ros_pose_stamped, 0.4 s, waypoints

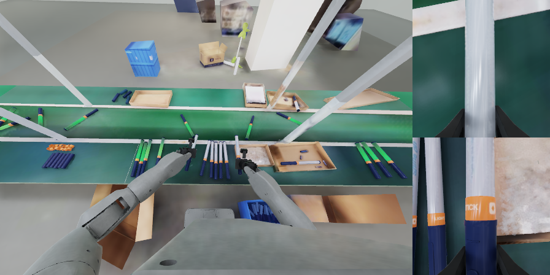R 461 -196 109, 50 0 -87, -6 -100 -3, 26. L 559 161 74, 48 -11 -87, -21 -98 1, 26. Base. Head 0 57. Camera 158 59 914, 54 -1 -84, 0 -100 2
right_pose: {position: {x: 0.4613, y: -0.1957, z: 0.1094}, orientation: {x: -0.966, y: 0.032, z: -0.257, w: 0.008}}
right_gripper: {position: 0.0262}
left_pose: {position: {x: 0.5591, y: 0.1606, z: 0.0740}, orientation: {x: 0.962, y: -0.099, z: 0.251, w: 0.029}}
left_gripper: {position: 0.0261}
base: {forward: 0.0000, left: 0.0000, turn_left: 0.000}
head: {pan: 0.004, tilt: 0.993}

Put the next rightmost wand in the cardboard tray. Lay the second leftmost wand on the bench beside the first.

right_pose: {position: {x: 0.4739, y: -0.3354, z: 0.1086}, orientation: {x: -0.937, y: 0.231, z: -0.263, w: -0.012}}
right_gripper: {position: 0.0097}
left_pose: {position: {x: 0.5575, y: 0.2972, z: 0.0693}, orientation: {x: 0.967, y: -0.039, z: 0.251, w: 0.012}}
left_gripper: {position: 0.0091}
